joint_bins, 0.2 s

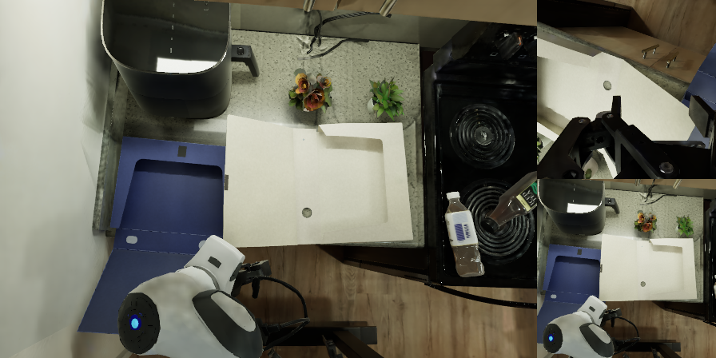R joints 12 5 34 -115 -24 105 42, 426 293 253, 9 -41 -91, -23 88 -42, 68. Camera 492 315 1050, 15 -8 -99, 0 -100 8

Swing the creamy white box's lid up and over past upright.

136 148 127 148 109 118 139 188
